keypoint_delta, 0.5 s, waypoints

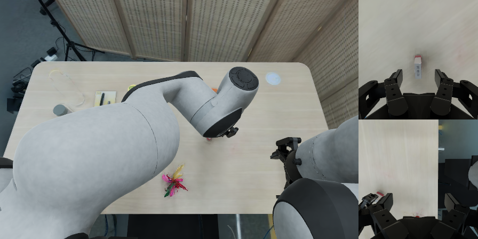R 242 471 45, 2 100 -3, -5 -3 -100, 85. L 139 674 236, -2 100 -1, 80 1 -60, 54. Camera 770, 1 93 38, 100 -1 0

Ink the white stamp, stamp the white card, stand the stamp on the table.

L500548499490501510511501491
